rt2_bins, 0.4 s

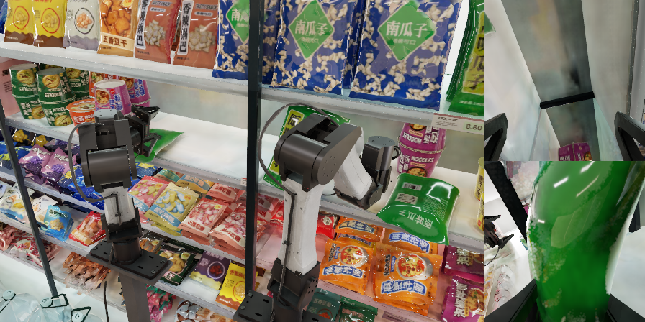R 351 -156 153, 45 89 0, 84 -43 -33, 38. L 291 327 167, 100 -4 2, -3 -22 98, 97. Camera -536 -372 605, 79 39 -47, 44 -90 0

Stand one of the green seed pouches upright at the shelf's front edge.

0 175 133 128 116 100 141 255 127 161 97 115 160 144 1
